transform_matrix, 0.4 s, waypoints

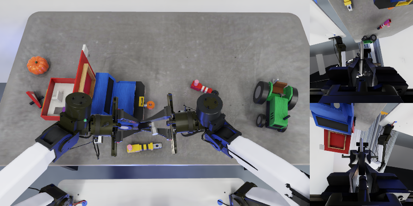R 199 18 253, -4 99 -11, -98 -6 -19, 17. L 204 28 229, 6 -94 -33, 98 0 18, 17. Camera 9 -5 835, 41 -1 -91, -1 -100 1
right matrix: 0.196 -0.980 -0.042 0.199 -0.102 -0.063 0.993 0.018 -0.975 -0.190 -0.112 0.253; gripper: 0.017
left matrix: 0.169 0.984 0.062 0.204 0.333 0.002 -0.943 0.028 -0.928 0.180 -0.327 0.229; gripper: 0.017

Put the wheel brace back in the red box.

right matrix: 0.198 -0.979 -0.041 0.199 -0.100 -0.062 0.993 0.018 -0.975 -0.193 -0.110 0.254; gripper: 0.035
left matrix: 0.169 0.983 0.065 0.205 0.335 0.005 -0.942 0.029 -0.927 0.181 -0.328 0.229; gripper: 0.000
